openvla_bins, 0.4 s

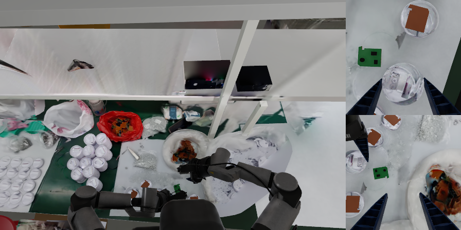R 78 310 1175, -45 37 81, -10 -92 37, 55. L 0 472 1191, 40 31 86, 33 83 -45, 67. Camera 1299, -1 -47 -88

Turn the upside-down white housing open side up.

128 128 128 128 128 128 136 128 131 133 128 128 128 137
